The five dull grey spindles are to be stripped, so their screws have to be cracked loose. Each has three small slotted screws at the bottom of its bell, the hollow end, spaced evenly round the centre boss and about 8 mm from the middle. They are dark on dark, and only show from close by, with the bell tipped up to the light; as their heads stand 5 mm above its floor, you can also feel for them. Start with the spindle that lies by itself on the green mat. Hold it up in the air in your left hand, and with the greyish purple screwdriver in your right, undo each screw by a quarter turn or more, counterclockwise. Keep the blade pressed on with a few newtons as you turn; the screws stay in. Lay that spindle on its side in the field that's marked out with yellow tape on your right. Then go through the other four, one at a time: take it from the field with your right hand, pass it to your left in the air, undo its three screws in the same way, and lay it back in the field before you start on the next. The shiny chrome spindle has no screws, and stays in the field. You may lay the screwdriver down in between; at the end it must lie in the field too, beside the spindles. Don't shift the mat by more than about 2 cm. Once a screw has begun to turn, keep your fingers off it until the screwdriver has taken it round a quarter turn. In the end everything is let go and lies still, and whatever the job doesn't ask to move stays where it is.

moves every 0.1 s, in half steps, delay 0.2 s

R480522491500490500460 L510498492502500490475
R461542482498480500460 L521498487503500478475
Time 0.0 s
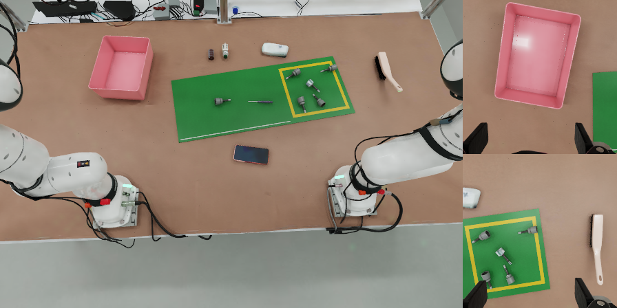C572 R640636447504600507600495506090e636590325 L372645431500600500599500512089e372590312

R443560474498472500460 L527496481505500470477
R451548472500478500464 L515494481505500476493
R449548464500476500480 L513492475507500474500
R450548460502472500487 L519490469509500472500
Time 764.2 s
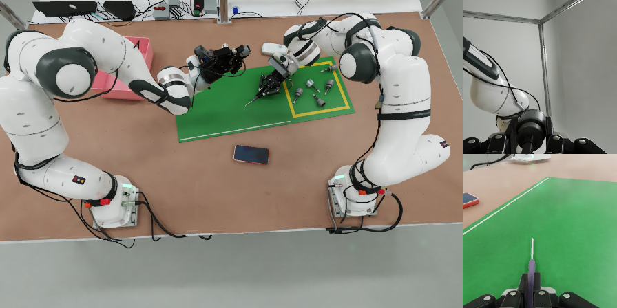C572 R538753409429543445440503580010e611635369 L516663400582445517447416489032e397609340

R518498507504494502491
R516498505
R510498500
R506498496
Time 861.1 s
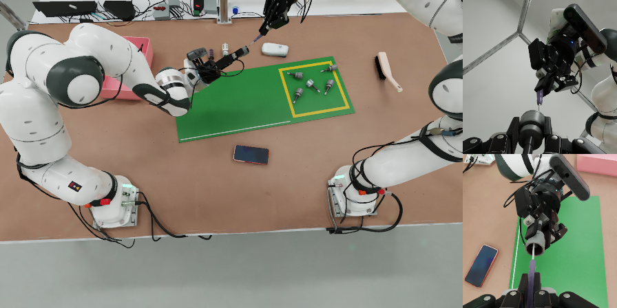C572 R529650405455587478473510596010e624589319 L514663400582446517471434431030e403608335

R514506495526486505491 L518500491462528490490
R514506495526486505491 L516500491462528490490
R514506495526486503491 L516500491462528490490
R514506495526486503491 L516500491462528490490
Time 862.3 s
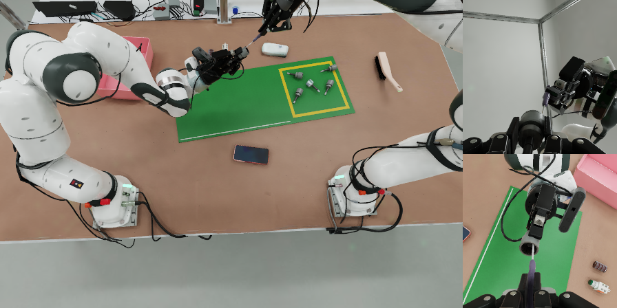C572 R528649404452587495454479586010e628587308 L514664399582445517446416490030e401609337

R516508497 L516496493494506496490
R514508499 L514496495494506496490
R514508499 L514498495496506496490
R514508499 L514498495496504496490
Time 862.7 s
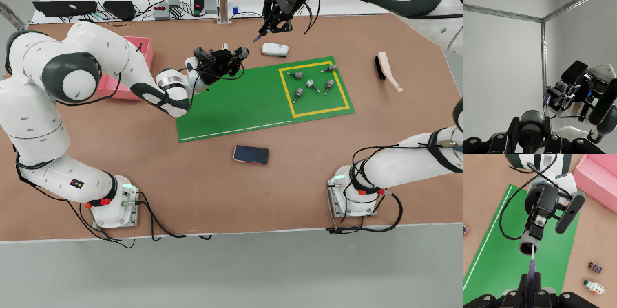C572 R528649403451587497452477585010e629586306 L515664398582445516445416495030e400609337

R514508499 L514498495496504496490
R516508501 L514496497496504496490
R518506501 L514496497496504496490
R524502501 L514496497496504496490
R532496503 L514496497496504496490
R538492504 L514496497496504496490
R544488506 L514496497496504496490
R548486508 L512498497
R550486510 L510502500
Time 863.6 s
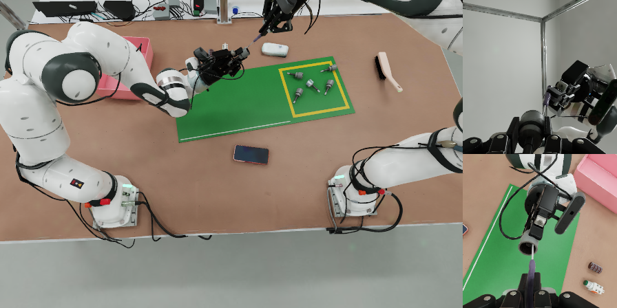C572 R529648403451587497452476584010e629586306 L515663398582445516445417496030e401609337

R550488512 L506504502
R547490514 L500508504
R545490514 L498508504
R544490512 L494508502
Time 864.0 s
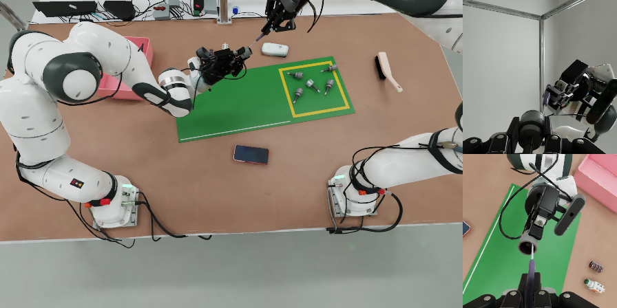C572 R531647403452587496451477584010e630586305 L517662397581444515443418498030e401609338

R543492514 L492508506
R543492514 L492506508
R545488518492510498491 L490504512494504502490
R547486520480518497491 L487504515488508499490
R547484522468526495491 L487502517482512499490
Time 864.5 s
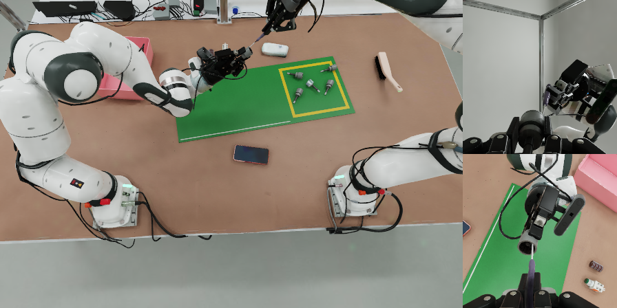C572 R531647403452587496452477584010e630586306 L517662397581444515443418498030e401610338

R543484524460530492491 L485502519480512497490
R531490519456530492491 L487498517486508497490
R519496517454530494491 L489496516492504500490
R511502512454530494491 L492494512
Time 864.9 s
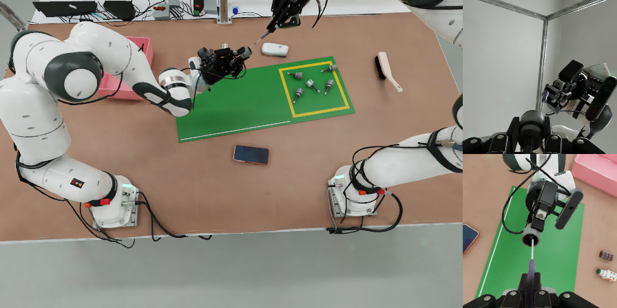C572 R535646404453588491462489592010e629586308 L517663398582444515443418509030e401610339

R508504510452530496491 L494494512
R510500508452530496491 L494494510
R514496509454530496491 L494494512
R516492509454530496491 L494494510
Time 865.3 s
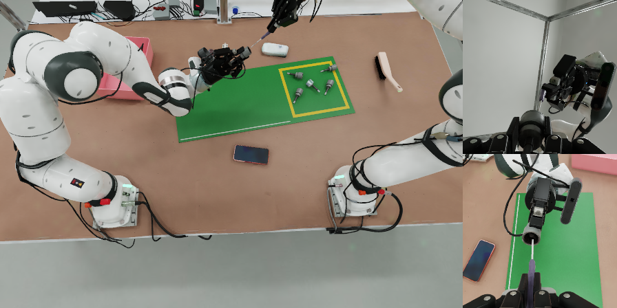C572 R535648405455586478479513597010e626588317 L516663399582444515443419512030e400610339

R518490507454530496491 L496494508
R518488505466520499491 L498494504
R516486505478512501491 L500494500
R516484503488506501491 L502496496
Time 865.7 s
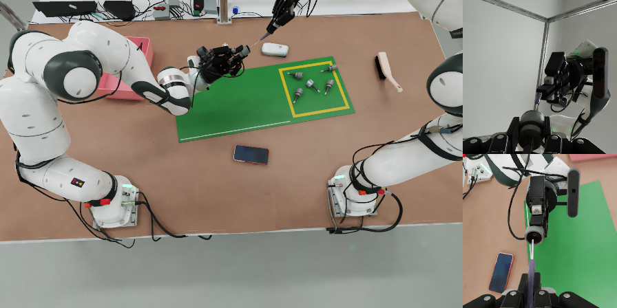C572 R535649406454583469493531595010e625590322 L515663400582445516443419511030e400610339

R516482499492502502491 L502496496
R516482499492502502491 L500498496
R516484499492502502491
R516488501494502502491
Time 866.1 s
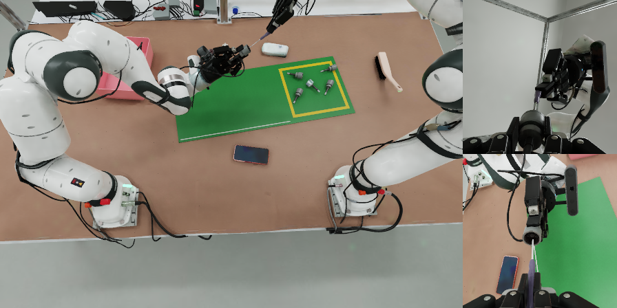C572 R535649406453582467496535593010e624591325 L516663400582445516443419512030e400610339

R512494502
R506498502
hold
hold
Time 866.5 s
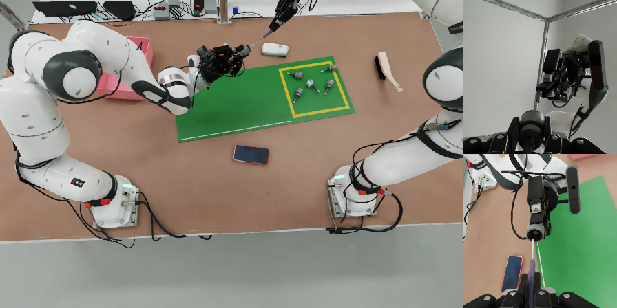C572 R537647406452581465497538592010e625591325 L516663400582445515443419511030e400610339

hold
hold
hold
hold
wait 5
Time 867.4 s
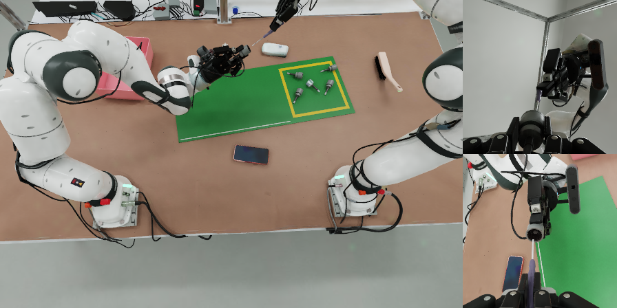C572 R537647406452580465497538592010e625591325 L516663400582445515443419511030e400610339

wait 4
R494502500
R488502498498500500491
R484504497496502500491
R482506499
R484508497494504498491
R486506497494506498491
R488504496496506498491
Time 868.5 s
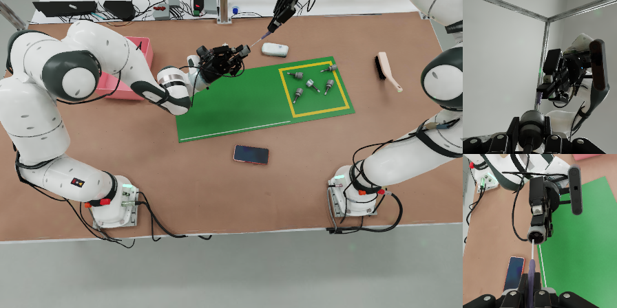C572 R535648406452580464496539592010e624591326 L515663400582445515443419511030e400609339

R492502492
R494500490
R496500490
R496500490
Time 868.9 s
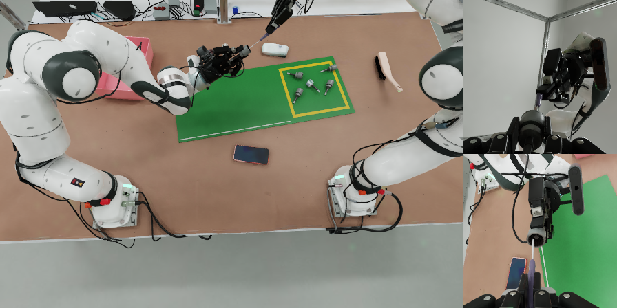C572 R534649405453580463497541591010e624592326 L516663400582445515443418511030e400609339

R498502490
R498504492
R498504492
R498506492
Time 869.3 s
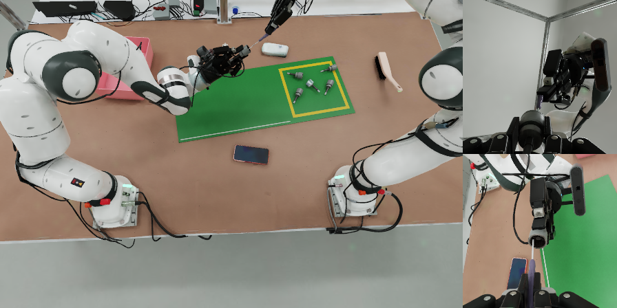C572 R533649404453580462496541591010e623592326 L516663400582445515443419511030e400609339

R498506492
R498506494
R500506494
R500506494
R500506494
R502502492
R504498492
R504496494
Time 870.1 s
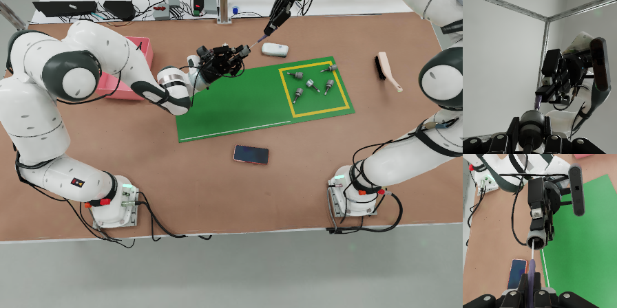C572 R533650404453580463498541591010e623591326 L516663400582445515443419511030e400609339

R504494496
R502496498
hold
hold
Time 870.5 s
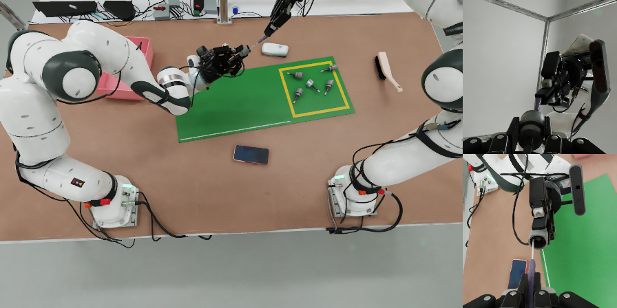C572 R533650403452580464499541591010e624591325 L516663400582445515443419511030e400609339

R500504504
R500502504
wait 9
R498500504
R496500504
R496500504
R496500504
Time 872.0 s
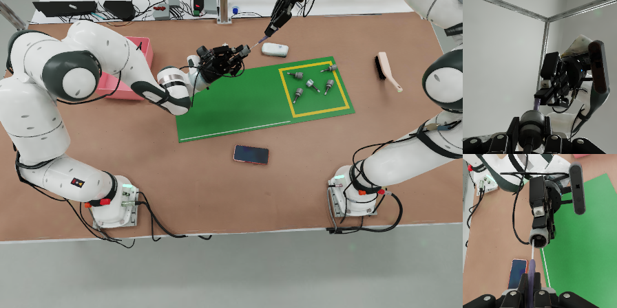C572 R533650403452580464499541591010e624591325 L516663400582445516443419511030e400609339

R494500502
R494502500
R496502500
R496504498
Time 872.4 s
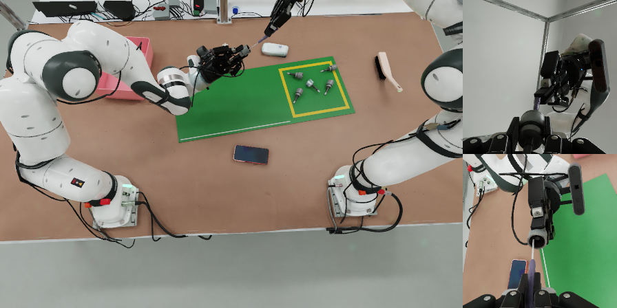C572 R533650404452580463499541591010e624591325 L516663400582445516443419511030e400609339

R494504498
R494502498
R494502496
R496500496
R496500496
R496500496
R496500496
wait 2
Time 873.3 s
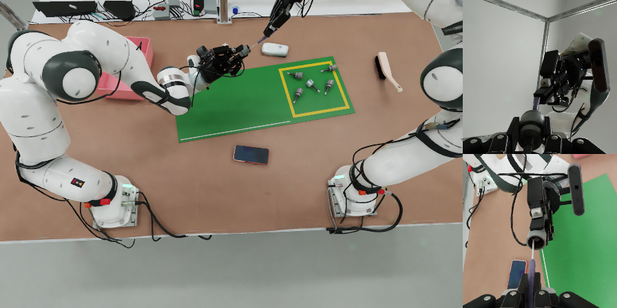C572 R532651404452580463499541591010e624591325 L516663400582445516443419511030e400609339

hold
R504498498
R510494500
R512488501
R516484501
R516484501
R516486499
R514490497
R514492497498498498491
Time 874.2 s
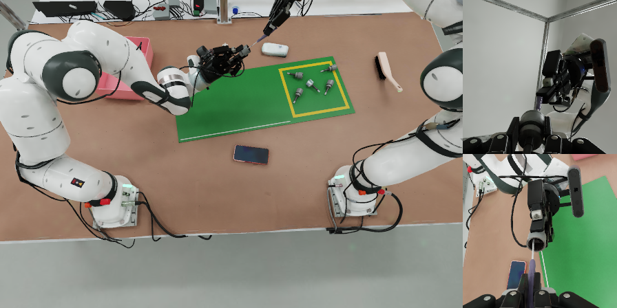C572 R532650404452580464499541591010e624591325 L516663400582445516443419511030e400609339

R512496497
R512496497496496498491
R510498496
R510500496
R508502498
